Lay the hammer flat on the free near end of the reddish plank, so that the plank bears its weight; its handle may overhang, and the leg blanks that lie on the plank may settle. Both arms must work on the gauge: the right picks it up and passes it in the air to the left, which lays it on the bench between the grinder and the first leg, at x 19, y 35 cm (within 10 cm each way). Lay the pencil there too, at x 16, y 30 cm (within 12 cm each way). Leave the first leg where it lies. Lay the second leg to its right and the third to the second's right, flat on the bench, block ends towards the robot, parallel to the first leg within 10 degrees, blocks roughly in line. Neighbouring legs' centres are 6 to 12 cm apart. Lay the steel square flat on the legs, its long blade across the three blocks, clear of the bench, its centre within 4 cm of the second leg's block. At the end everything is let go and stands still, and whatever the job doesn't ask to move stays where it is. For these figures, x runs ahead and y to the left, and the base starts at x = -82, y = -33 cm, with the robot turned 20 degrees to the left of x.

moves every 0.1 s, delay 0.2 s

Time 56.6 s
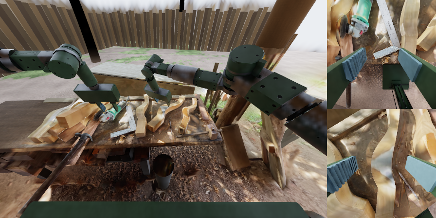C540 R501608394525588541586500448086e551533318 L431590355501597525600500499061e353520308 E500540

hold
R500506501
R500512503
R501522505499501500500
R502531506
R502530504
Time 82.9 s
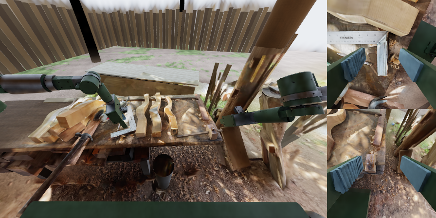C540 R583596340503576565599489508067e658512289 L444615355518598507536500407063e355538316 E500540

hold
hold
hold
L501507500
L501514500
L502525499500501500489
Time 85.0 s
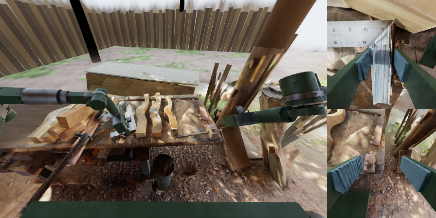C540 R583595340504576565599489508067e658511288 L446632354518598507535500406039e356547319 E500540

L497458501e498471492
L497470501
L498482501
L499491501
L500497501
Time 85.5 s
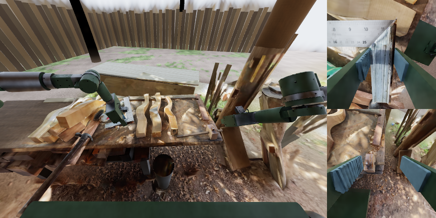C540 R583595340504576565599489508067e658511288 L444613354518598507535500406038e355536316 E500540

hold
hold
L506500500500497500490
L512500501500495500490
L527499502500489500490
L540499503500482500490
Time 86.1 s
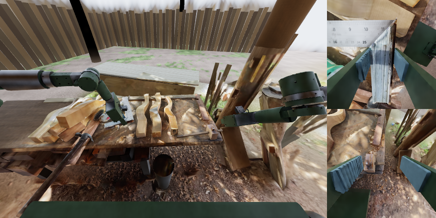C540 R583595340504576565599489508067e658511288 L445612354518598507539500408038e358534316 E500540

L553500503500478500490
L561500504500474500490
L564499503501474500490
L565500503501474501490
L565500503500474501490e580482504
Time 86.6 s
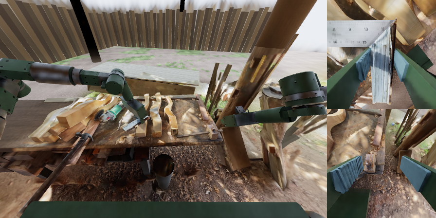C540 R583595340504576565599489508067e658511288 L471612356514598514574499432038e382527324 E500540

L565500503500473500490e581486498
L564500503500473500490
L562501502500474501490
L551502501500478501490
L541504500500482501490
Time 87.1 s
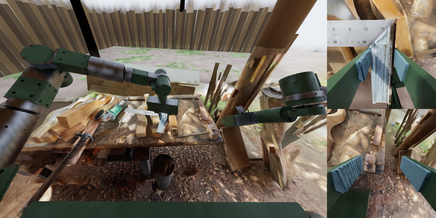C540 R583595340504576565599489508067e658511288 L502612358506598519597499475038e420521325 E500540

L524512500500490500490
L512519500
L505518499
L502515499
L500508500500499501514e500510503
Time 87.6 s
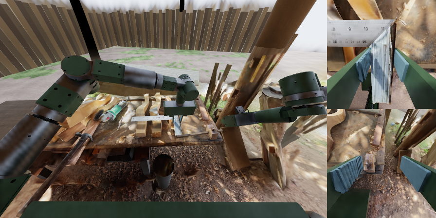C540 R583595340504576565599489508067e658511288 L521617359500598519600500502038e444527321 E500540

L500502500500499500514e499507503
L500501499500500500510
hold
hold
hold
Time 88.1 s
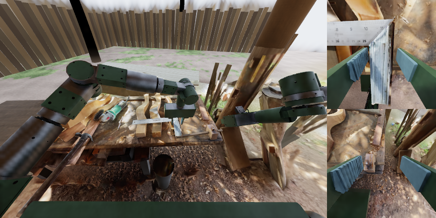C540 R583595340504576565599489508067e658511289 L521620359499598520600500502053e444529321 E500540

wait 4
R496506500501499500500 L500494500
R493511499501497500500 L500488500
R487521497500495500500 L500476500
R482530497499494500500 L500465501
R485525496499494499500 L495467501
R490516497500496500500 L490473500501501500500
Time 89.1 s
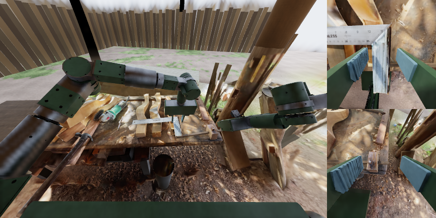C540 R580600340501575566599489511067e656513293 L521615358499598520600500502053e444527321 E500540

R495507499 L488479500502509499500e475490505
R499502500e495495501 L487484501503517498500e467493508
Re496493499 L477485501505524498500
L468484501506528497500
L465483502506529497507
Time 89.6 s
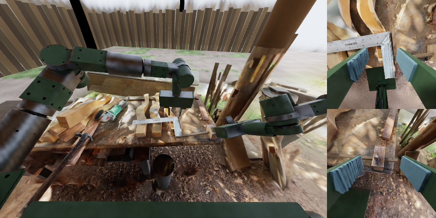C540 R575608338497576565598489518067e651515299 L515601358505597523598499482053e431520322 E500540

L463484501507530497507
L462484501507530496500
L462484501506530496500
L462484501506530497505
L462484501506530497505
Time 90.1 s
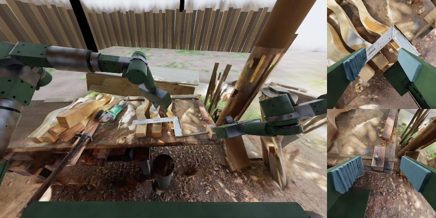C540 R575608338497576565598489518067e651515299 L496592358526593526571500429060e396520325 E500540

L463485500506530497500
L464485500506529497500
Re496494499 L468488500505524497505
Re496493499 L474490500503519497505
L483493500502513498500e484505493
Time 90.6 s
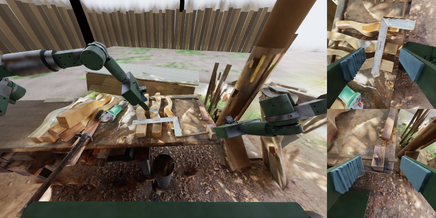C540 R575608338497576565598489518067e651514299 L477584358543589517519509402066e369530321 E500540

L490496500501507499500e491500495
L496498500501503500500
hold
hold
hold
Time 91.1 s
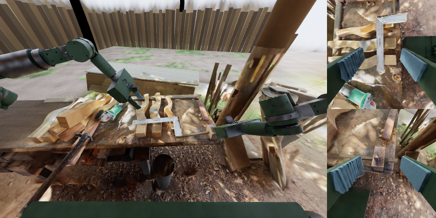C540 R575608338497576565598489518067e650513299 L471581358548587511502512401069e361534319 E500540

hold
R499505501500502500500
R498511503500504500500
R497523506500507499494
R496531509500509499494
R496530507499504500500
R498527505
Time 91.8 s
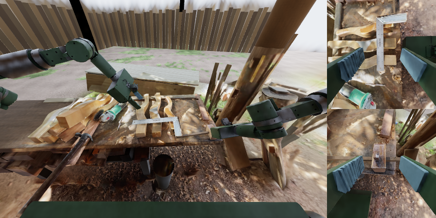C540 R574615341502576565599489509063e644517306 L471581358548587511502512401069e361534319 E500540

R500521504
R500516502e493510509
R500508501500500499460e494504505
R500502500500500499460
R499500500500500500460
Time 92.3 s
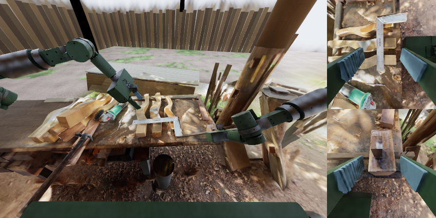C540 R574626343504576565599489507053e638525313 L471581358548587511502512401069e361534319 E500540

R500500500500500500466
R500500500500500500466
R500499500500500500466
R500493500
R500488500
R499488500500491500490
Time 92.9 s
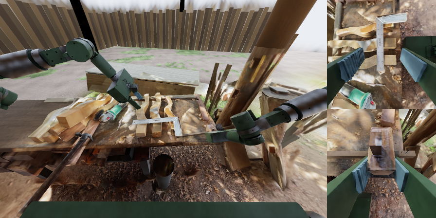C540 R574626343505576564599489507035e639525313 L471581358548587511502512401069e361534319 E500540

R499491500500482500490
R501491501500480501490
R501490501500479501490
R501491501501485501490
R501494501501491501490
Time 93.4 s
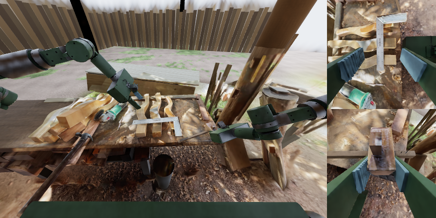C540 R573622343487577563594489533035e650520303 L471581358548587511502512401069e361534319 E500540

R500497500500496500490
hold
hold
hold
hold
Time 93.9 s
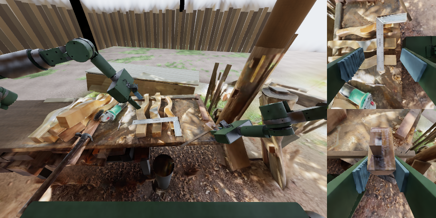C540 R573620343479576561589489544035e658517294 L471581358548587511502512401069e361534319 E500540

R497494501500497500490
R493490502500494500490
R485477503500489500490
R478466504500484500490
R465462509501480500490
R453463510501476501490
R444475510500477501490
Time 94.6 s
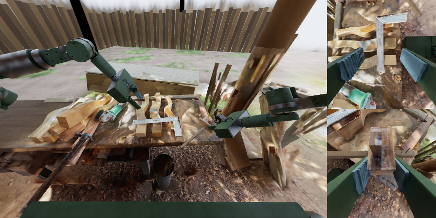C540 R565609344467577555577489563035e657509289 L471581358548587511502512401069e361534319 E500540

R439487513499480501490
R437495511499480500490
R437498510499481500490
R436499510499481500490
R436499511499481500490
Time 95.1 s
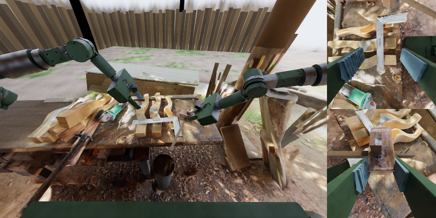C540 R533599351447576537544488589035e643508300 L471581358548587511502512401069e361534319 E500540

R436499510499481501490
R437499509499482501490
R446499508498484500490
R454499506499486500490
R469499505499492501490e471513512
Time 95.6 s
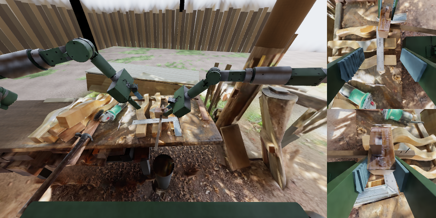C540 R500597358437576516510488599035e625527320 L471581358548587511502512401069e361534318 E500540

R481500502499495501490
R491500501
R498500500
hold
hold
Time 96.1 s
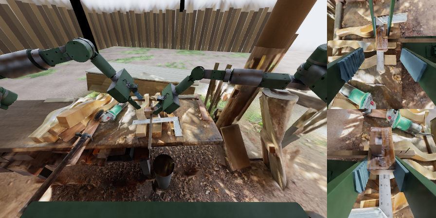C540 R489597361435576507497489599035e613534326 L471581358548587511502512401069e361534319 E500540

hold
L502505501
L504511502
L508520502500498500500
L511527503
L512527503
L512523502
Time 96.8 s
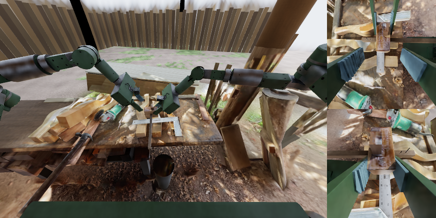C540 R488597361435576507497489599035e613534326 L472586359548587512504512401069e361536319 E500540

L509518501
L507514502
L504507501499499500460
L501501499499499500460
L500499500500500500460
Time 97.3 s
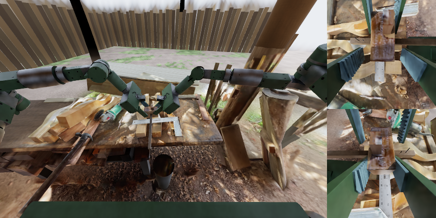C540 R488597361435576507497489599035e613534326 L477598361547587512504512401061e365541322 E500540

L500500500500500500465
L500500500500500500465
L500500500500500500465
hold
hold
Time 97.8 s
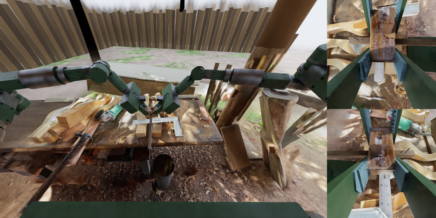C540 R488597361435576507497489599035e613534326 L478598360547587512505511401035e365541323 E500540

hold
hold
R500500500500500500526
R500500500500500500526
R500500499500500500519
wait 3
R503496500
R506492499
R514483499
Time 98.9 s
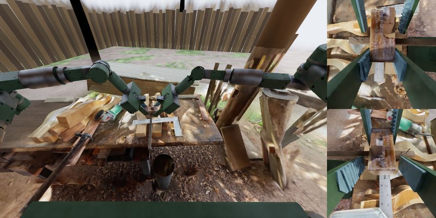C540 R488597360435576507497489599060e614533326 L478598360547587512505511401035e365541323 E500540

R521476498
R531474499 L496500504
R538474499 L492501509
R546478499 L482502518
R551483500 L473502526
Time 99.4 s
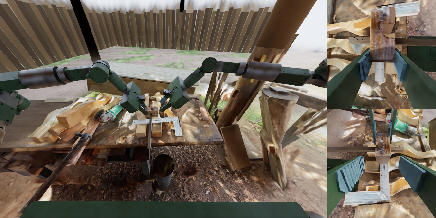C540 R497588359435576507497489599060e621529322 L477598361547587512504511401035e365541323 E500540

R545487501 L464504536500501500490
R537489500 L458505542
R523492500 L455505543
R514496500 L455504544499500500490
R507498500 L456506543
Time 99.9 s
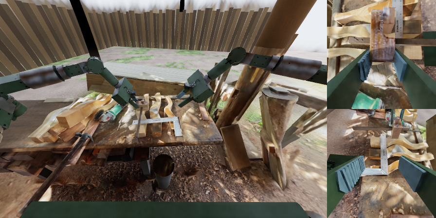C540 R520579358435576507497489599060e640528313 L462600377547587512502512401035e360546321 E500540

R502499501 L457509543
L467519533499500500490
L476529524e508511505
L488537512
L497541502
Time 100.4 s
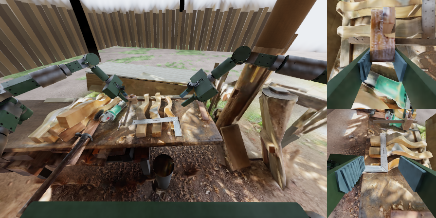C540 R524578359435576507498489599060e643528312 L439605401547587511503511401035e361551322 E500540

L500536499
L500528500
L500520500
L500515499
L500508499500501500525
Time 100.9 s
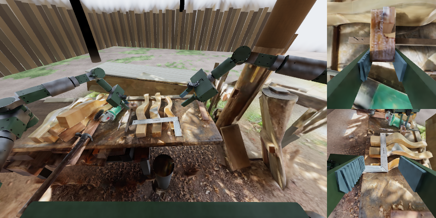C540 R524578359435576507498489599060e643528312 L436625403547588510502510401035e362560323 E500540

L500502500500501500525
L501500500500500500518
hold
hold
hold
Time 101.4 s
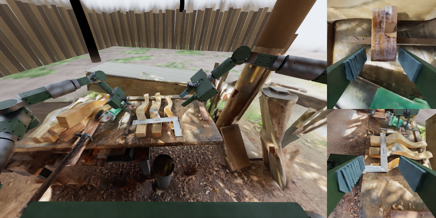C540 R524578359435576507498489599060e643528311 L436627403547587510502511401060e362561323 E500540

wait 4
L497494499
L495489499
L490476498
L486465496
L488455492
L492449487
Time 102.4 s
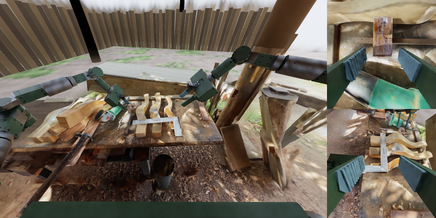C540 R524578359435576507498489599060e643528312 L434623403547588510501510401060e361559322 E500540

L496453486
L498458486
L499471490
L500483494
L500492497
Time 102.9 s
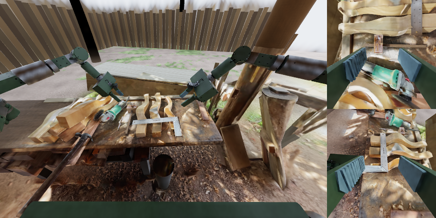C540 R524578359435576507498489599060e643528312 L430597396547587510502511401060e355547318 E500540

L500497500
hold
hold
hold
hold
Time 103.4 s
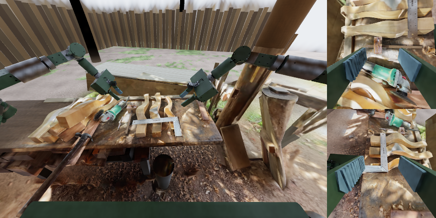C540 R524578359435576507498489599060e643528312 L430594395547587510502511401060e354545317 E500540

hold
hold
hold
hold
hold
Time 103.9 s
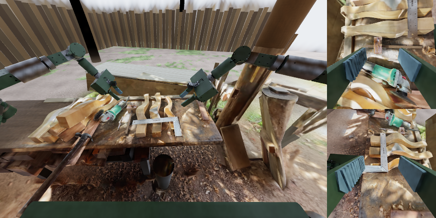C540 R524578359435576507498489599060e643528312 L430594395547587510502511401060e354545317 E500540

hold
hold
hold
hold
hold
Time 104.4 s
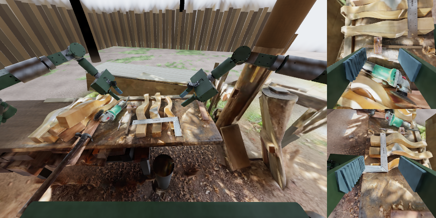C540 R524578359435576507498489599060e643528312 L430594395547587510502511401060e354545317 E500540

done
